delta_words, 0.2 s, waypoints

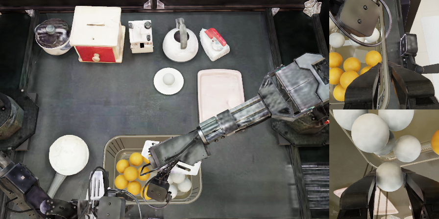R 48 804 167, 22 96 20, -92 13 37, 31. L -77 741 34, 70 71 8, 2 9 -100, 7. Camera 867, 1 93 35, 100 -1 0

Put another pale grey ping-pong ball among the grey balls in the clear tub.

R left 1 up 2 near 1 tipaway 0 close 19 L tipaway 0 close 7
